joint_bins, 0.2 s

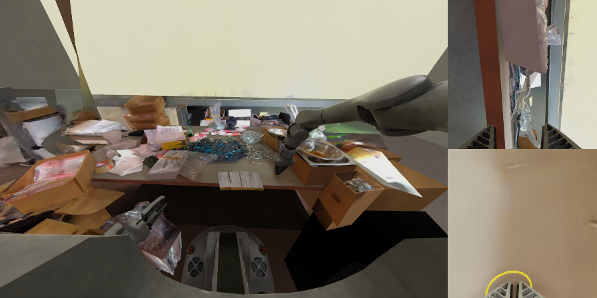R joints 18 -34 -139 -58 144 -46 -18, 390 -325 17, 24 -2 -97, -5 -100 1, 3. L joints 114 -1 -43 -95 -77 59 -37, 159 323 30, 94 -33 0, 0 0 100, 38. Base. Camera -237 23 564, 86 0 -51, 0 -100 0

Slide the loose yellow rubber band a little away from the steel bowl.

129 126 128 123 129 130 126 9 128 128 128 128 128 128 128 84 128 128 128
